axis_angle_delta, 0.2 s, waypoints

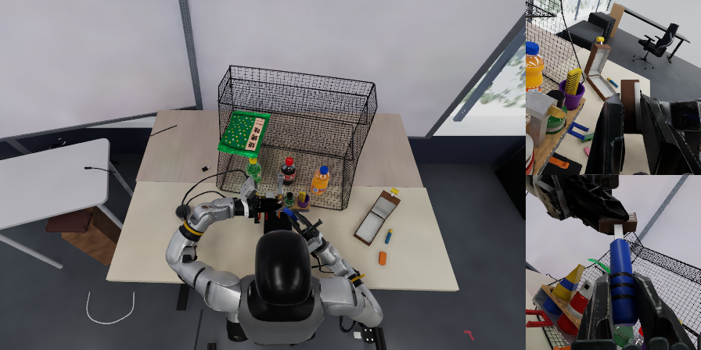R 242 -49 208, 60 66 44, 38 -73 57, 16. L 256 -2 259, 15 -98 -10, -91 -18 38, 13. Camera -150 38 1027, 55 1 -83, 0 -100 -1

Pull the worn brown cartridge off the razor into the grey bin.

right position: -0.1 0.0 0.0; rotation: -0.22 -0.60 0.77 0.2; gripper: 0.0
left position: 0.2 0.9 0.8; rotation: 0.85 0.53 -0.01 0.3; gripper: 0.0
